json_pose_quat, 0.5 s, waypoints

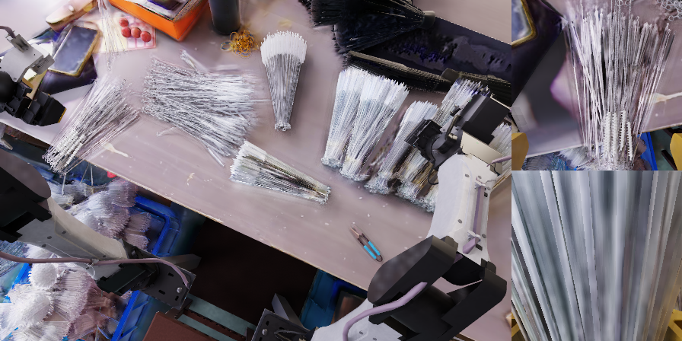R 524 -280 77, 44 -13 -89, -27 -96 0, 60. L 243 521 147, 30 -11 -95, -19 -98 6, 93. Camera 150 -2 784, 21 8 -97, 42 -91 1
{"right": {"position": [0.524, -0.280, 0.077], "rotation": [0.033, 0.963, -0.131, 0.234], "gripper": 0.060}, "left": {"position": [0.243, 0.521, 0.147], "rotation": [0.044, 0.983, -0.089, 0.155], "gripper": 0.093}}

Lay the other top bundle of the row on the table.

{"right": {"position": [0.513, -0.279, 0.161], "rotation": [0.034, 0.961, -0.129, 0.242], "gripper": 0.019}, "left": {"position": [0.244, 0.520, 0.165], "rotation": [0.024, 0.981, -0.097, 0.165], "gripper": 0.094}}
